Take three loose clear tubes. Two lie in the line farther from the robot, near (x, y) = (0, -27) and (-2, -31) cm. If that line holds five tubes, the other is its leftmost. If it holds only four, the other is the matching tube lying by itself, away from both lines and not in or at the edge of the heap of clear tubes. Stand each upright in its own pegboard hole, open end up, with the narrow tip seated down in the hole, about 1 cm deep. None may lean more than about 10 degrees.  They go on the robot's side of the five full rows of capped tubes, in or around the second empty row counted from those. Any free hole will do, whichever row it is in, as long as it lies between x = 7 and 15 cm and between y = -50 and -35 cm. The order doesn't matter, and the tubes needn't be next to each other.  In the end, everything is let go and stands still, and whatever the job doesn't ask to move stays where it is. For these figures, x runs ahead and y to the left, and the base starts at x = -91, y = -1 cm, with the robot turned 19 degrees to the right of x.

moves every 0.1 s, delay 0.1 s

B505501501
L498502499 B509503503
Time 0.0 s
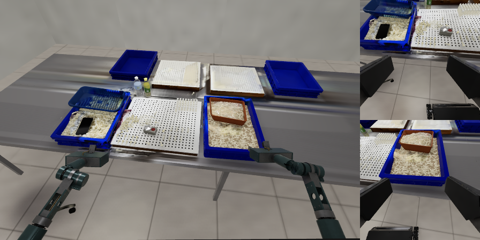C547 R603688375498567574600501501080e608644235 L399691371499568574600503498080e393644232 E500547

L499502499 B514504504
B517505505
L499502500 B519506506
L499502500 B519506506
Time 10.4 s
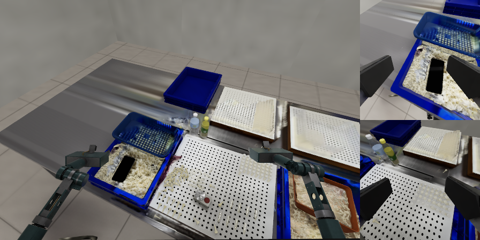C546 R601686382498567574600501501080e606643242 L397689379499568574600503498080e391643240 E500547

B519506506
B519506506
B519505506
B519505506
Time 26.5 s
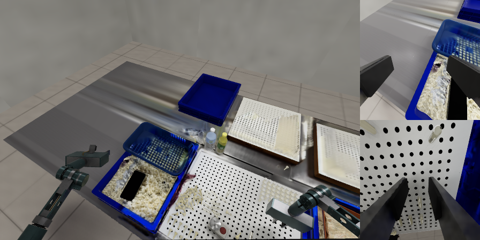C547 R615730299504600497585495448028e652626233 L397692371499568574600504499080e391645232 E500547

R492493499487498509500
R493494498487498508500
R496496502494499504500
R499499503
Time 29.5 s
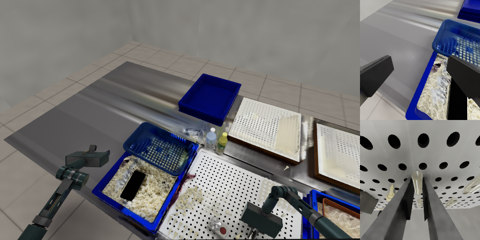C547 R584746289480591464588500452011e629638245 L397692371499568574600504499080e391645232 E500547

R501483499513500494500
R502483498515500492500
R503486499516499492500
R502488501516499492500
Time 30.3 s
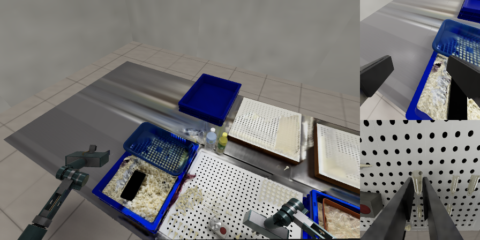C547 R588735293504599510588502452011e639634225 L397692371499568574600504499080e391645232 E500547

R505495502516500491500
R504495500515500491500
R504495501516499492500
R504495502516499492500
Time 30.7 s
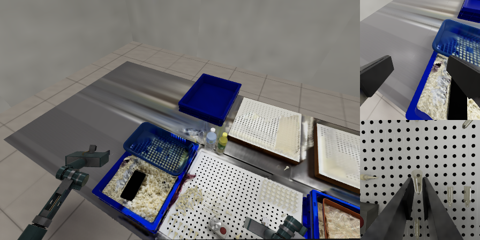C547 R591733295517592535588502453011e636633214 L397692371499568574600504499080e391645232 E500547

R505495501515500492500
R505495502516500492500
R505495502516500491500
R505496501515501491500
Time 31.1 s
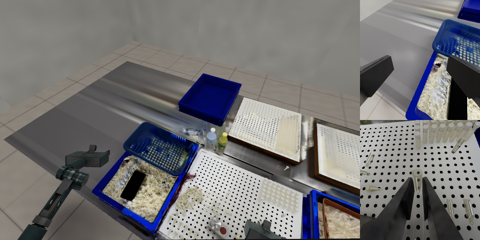C547 R593729297528577558589503454011e629633204 L397692371499568574600504499080e391645232 E500547

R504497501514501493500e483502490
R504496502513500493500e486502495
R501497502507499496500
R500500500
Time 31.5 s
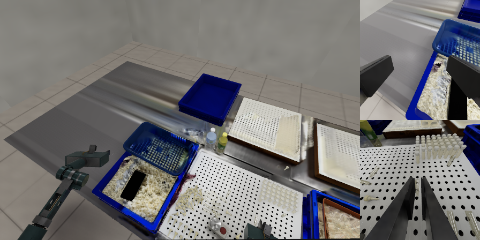C547 R595728298535560572589503454008e621634199 L397692371499568574600504499080e391645232 E500547

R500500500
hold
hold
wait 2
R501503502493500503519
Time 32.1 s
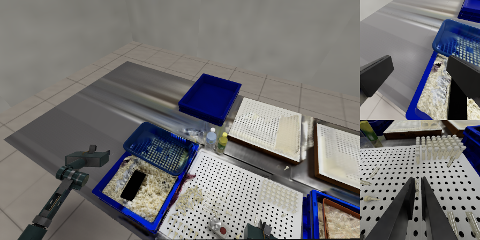C547 R595727298535560572589503454008e622634199 L397692371499568574600504499080e391645232 E500547

R501506503486500507519
R502505505485500508500
R503503507485500507500
R502504506485500507500
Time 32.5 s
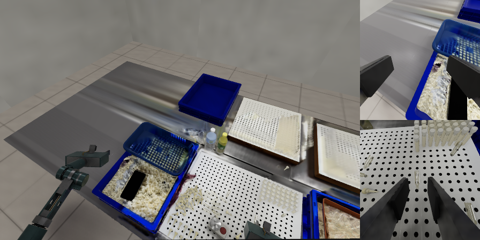C547 R594731298528577557589502454027e628634204 L397692371499568574600504499080e391645232 E500547

R502505506485499507500
R502504508485499507500
R503503508485500507500
R503504508485500507500
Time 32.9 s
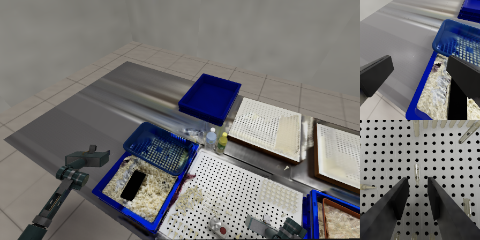C547 R594733300518591537589501454027e636634216 L397692371499568574600504499080e391645232 E500547

R502504508485500508500
R503504508485499507500
R503504508486500507500
R501501506492500504500
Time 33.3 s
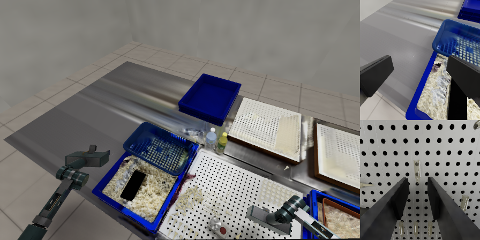C547 R595736301507599514589500454027e640633229 L397692371499568574600504499080e391645232 E500547

R501501505493500503500
R500503503489500505500
R501503504490500505500
R502502506492500504500
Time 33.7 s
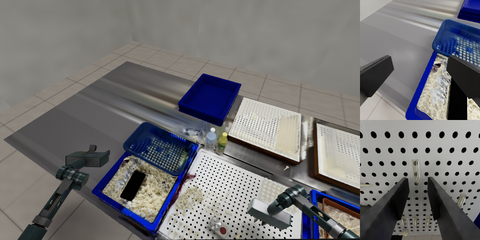C547 R596737303501600499589499455027e640634237 L397692371499568574600504499080e391645232 E500547

R501502504492500504500
R501503504492500504500
R500502504493500503500
R500502503493500503500
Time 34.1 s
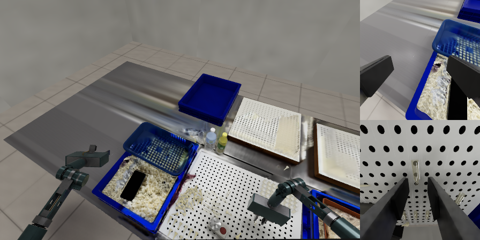C547 R596738303495599486589498455027e638634244 L397692371499568574600504499080e391645232 E500547

R500502503493500504500
R501502503493500504500
R500502503492500503500
R500502504492500503500
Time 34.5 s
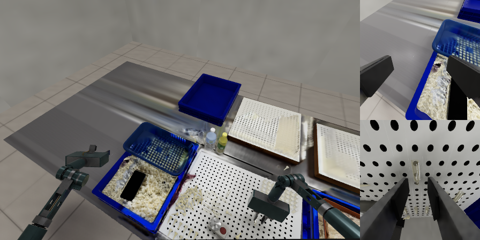C547 R596739304490596474589498455027e634635250 L397692371499568574600504499080e391645232 E500547

R499502504493500504500
R500502504493500504500
R500502503492500504500
R499500503496500502500
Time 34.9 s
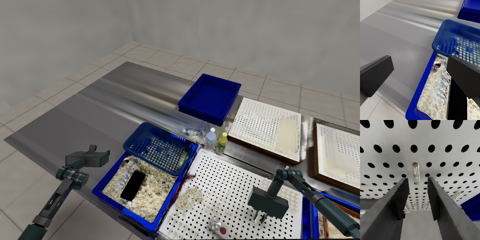C547 R597741305485592463590497456027e630635258 L397692371499568574600504499080e391645232 E500547

R498499502
hold
hold
hold
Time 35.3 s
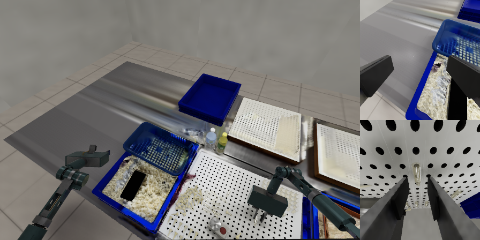C547 R596741306484591461590497456027e628635261 L397692371499568574600504499080e391645232 E500547

R500506501500499501500
R500512501501498503500
R499513500501498503500
R499507500
R499504500
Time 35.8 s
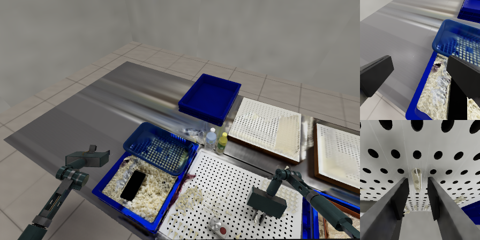C547 R596745305482590461591500458027e626635262 L397692371499568574600504499080e391645232 E500547

R500506500
R499504500500500500481
R499501500500500500481
hold
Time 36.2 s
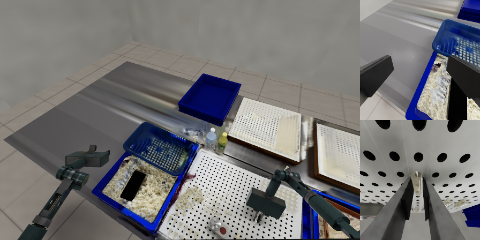C547 R596746305482590461591500458012e625635262 L397692371499568574600504499080e391645232 E500547

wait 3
R500495501504500498505
R501491501508501495500
R502490499512502492500
R502490498515502491500
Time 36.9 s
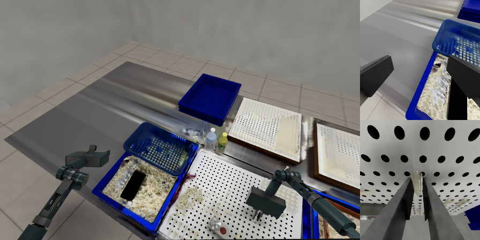C547 R596744308486594470590500456012e629635257 L397692371499568574600504499080e391645232 E500547

R504491498516502491500
R507491499516502490500
R508492499515502490500
R508492501515502490500
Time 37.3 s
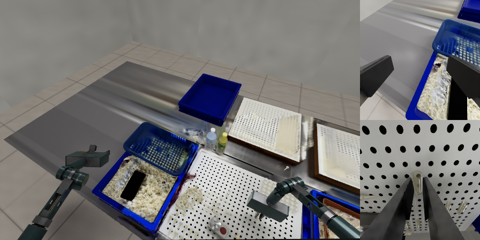C547 R598739309500600495588498452012e637635242 L397692371499568574600504499080e391645232 E500547

R508493501515502490500
R507493502516502491500
R508494500515502491500
R508493500515502491500
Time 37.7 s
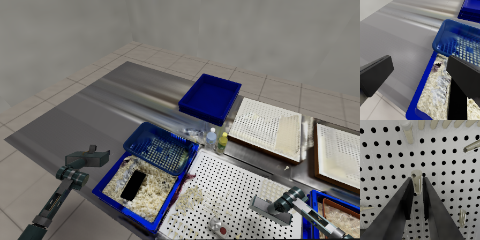C547 R603736311515597519586497448012e639634232 L397692371499568574600504499080e391645232 E500547

R508493501516502491500
R508493501515502490500
R508493501515503490500
R508493502516503491500
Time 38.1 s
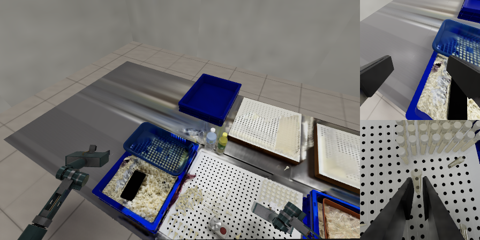C547 R607732312531585542583497445012e635635222 L397692371499568574600504499080e391645232 E500547

R508493501515502491500
R508493501515502491500
R507494501514502491500
R507495501513502492500
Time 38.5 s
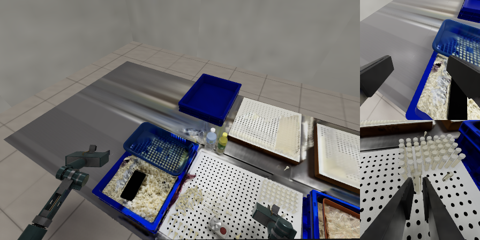C547 R611728314544567560581499441012e627637213 L397692371499568574600504499080e391645232 E500547

R503498500507501496500
hold
hold
hold
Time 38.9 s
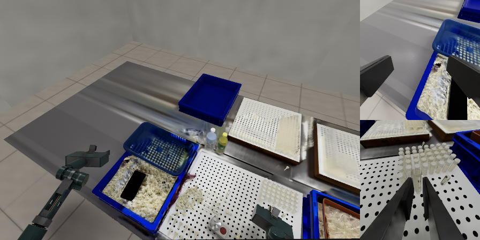C547 R612728314548560564580501440012e622638211 L397692371499568574600504499080e391645232 E500547

hold
R504502500501501499500e497501501
R513507503504503496500e490504504
R520512505507505494500e482507508
R520516503508504493500e478508510
R514516503508502493500e477508511
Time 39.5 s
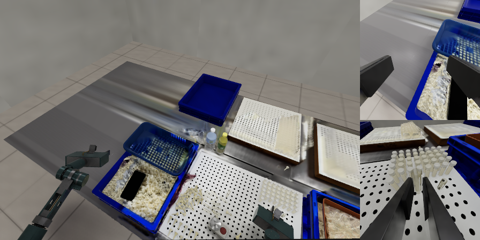C547 R618731315554551567578500437012e618640213 L397692371499568574600504499080e391645232 E500547

R507512503506500495500e480506510
R503508501503500497500e487503506
R500504500e494501502
hold
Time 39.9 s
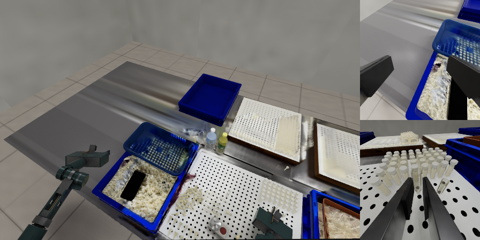C547 R621736316558543570577500436012e611642216 L397692371499568574600504499080e391645232 E500547

hold
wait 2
R500501499
R500502499
R500503499
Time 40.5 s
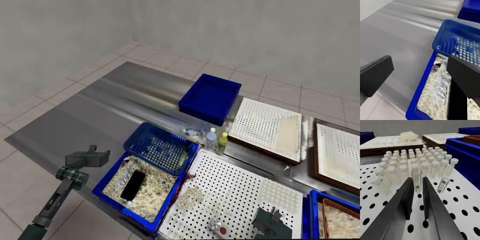C547 R621736315558542570577500436012e610642216 L397692371499568574600504499080e391645232 E500547

R500503499
R500503499
R500504500
R500504500
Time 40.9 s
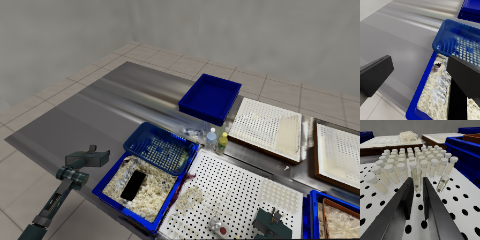C547 R622738315558542569577500436012e610643217 L397692371499568574600504499080e391645232 E500547

R499503500
hold
hold
hold
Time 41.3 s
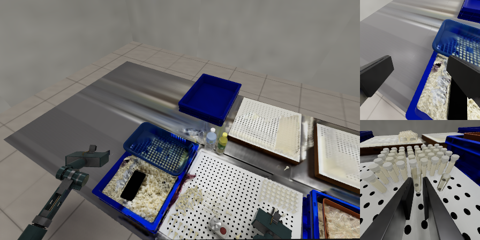C547 R622739315558542569577500436012e609643218 L397692371499568574600504499080e391645232 E500547

hold
R500502500
R500503500
R500503500
R500502500
R500502500
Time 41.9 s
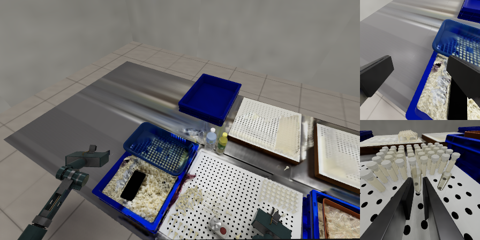C547 R622740315558542569577500436012e608643219 L397692371499568574600504499080e391645232 E500547

R500503500
R500504500
R499503500
R499503500
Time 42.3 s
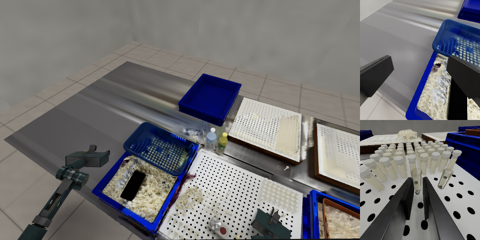C547 R622741315558542569577500436012e608643220 L397692371499568574600504499080e391645232 E500547

R500503500
R500503500
R500502500
R500502500
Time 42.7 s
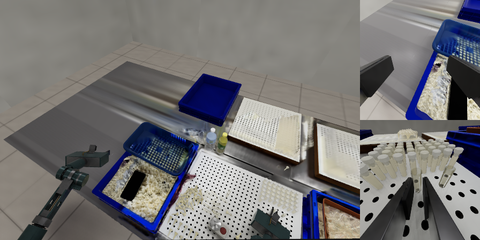C547 R622742315558542569577500436012e607644221 L397692371499568574600504499080e391645232 E500547

R500503499
R499502499
R499501500
hold
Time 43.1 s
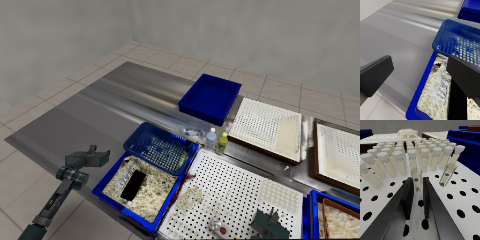C547 R621743315558542570577500436012e606644222 L397692371499568574600504499080e391645232 E500547

hold
hold
R500500500500500501523
R500500500500500501523
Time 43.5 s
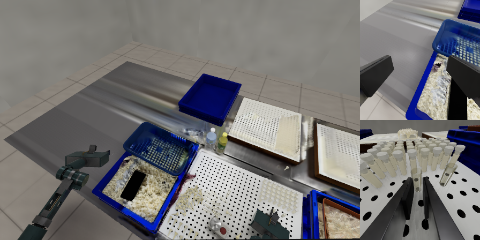C547 R621743315558542569577500436020e606644222 L397692371499568574600504499080e391645232 E500547

R501500500500500500507
hold
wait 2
R497495496
R493490491499500501500
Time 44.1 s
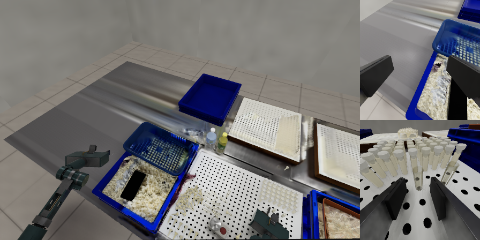C547 R621743315558543570577501436035e607644221 L397692371499568574600504499080e391645232 E500547

R491490489495500504500
R492489489492499506500
R493489493489500509500
R493490497487500510500
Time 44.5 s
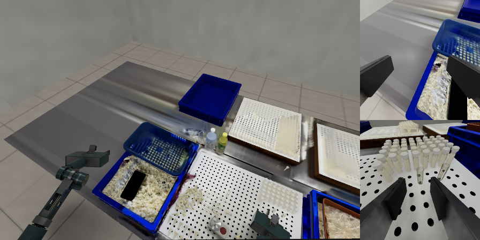C547 R617739311554553565577499436035e612641213 L397692371499568574600504499080e391645232 E500547

R495490502487499510500
R495494502486500511500
R495492505487500511500
R495492505487499510500
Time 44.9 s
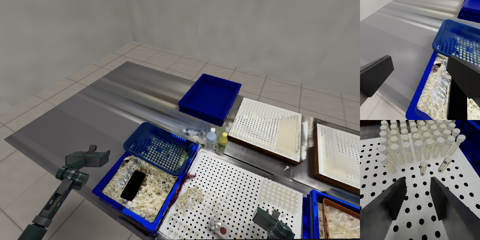C547 R613737310543575551577498437035e621639211 L397692371499568574600504499080e391645232 E500547

R495492506487499510500
R495493506487499510500
R495492506487500510500
R494492507487500510500
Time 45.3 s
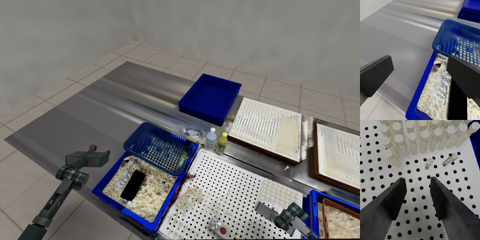C547 R610734311530590533578497438035e630637219 L397692371499568574600504499080e391645232 E500547

R493492507487499511500
R494492507487499510500
R494492507487500510500
R494492508488500510500
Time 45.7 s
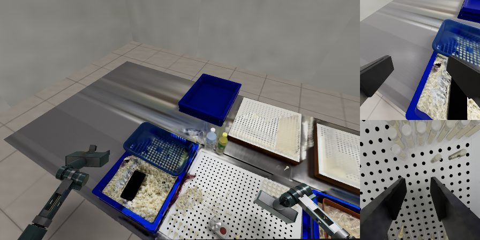C547 R607731313514598513579497439035e635636230 L397692371499568574600504499080e391645232 E500547

R493492507487500510500
R493492507487499510500
R493492509488500511493
R492492507487500511493
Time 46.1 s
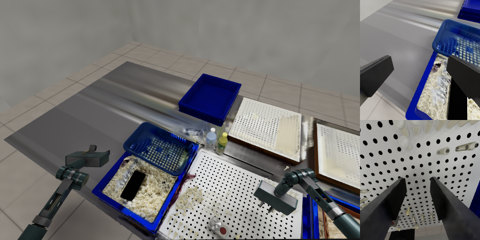C547 R604728315498600492580497441033e635636243 L397692371499568574600504499080e391645232 E500547

R492492507486500510495
R491492508487500510500
R491492508488500510500
R492493507489500509500
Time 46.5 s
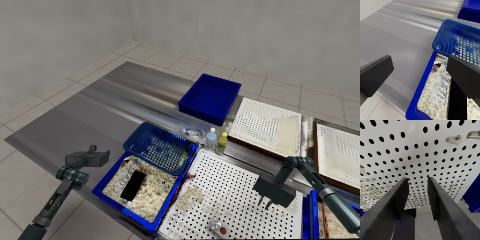C547 R600725316483594471581497442027e631635256 L397692371499568574600504499080e391645232 E500547

R495496505494500505500
R499499502
hold
hold
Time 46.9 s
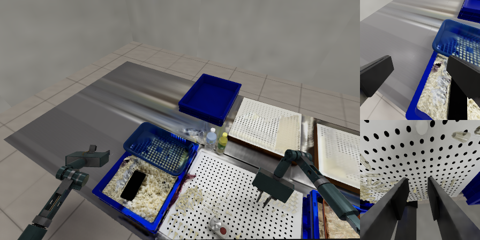C547 R599724319478591464581497442027e628634264 L397692371499568574600504499080e391645232 E500547

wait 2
R500502505e497500503
R499506516502503499500e489500510
R497511527503505499500e480501516
R494514534503506499500e471499525
R486516535503506499500e465496530
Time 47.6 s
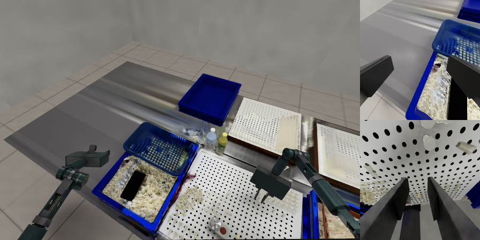C547 R599728326477592468578497438027e621634268 L397692371499568574600504499080e391645232 E500547

R474516533502504500500e459492533
R463515525e456488535
R456513515498499502500e458485533
R450508509498497503500e461482530
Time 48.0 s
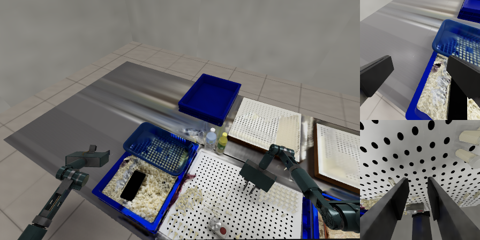C547 R588735338477593470576498435027e605631281 L397692371499568574600504499080e391645232 E500547

R450503504498496504500e467483523
R457500501499495504500e474486517
R472499498499496503500e485492509
R488499499e495497503
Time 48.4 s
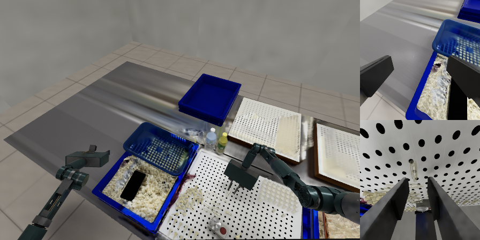C547 R569737338475591466580500440027e592625290 L397692371499568574600504499080e391645232 E500547

R497499501
hold
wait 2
R501504501500501499500
R502507501500502499500
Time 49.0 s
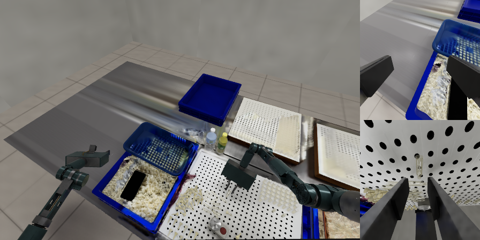C547 R567737339474591466580500440027e591623292 L397692371499568574600504499080e391645232 E500547

R501506500500502500500
R501505501
R502505501500502500500
R500504500
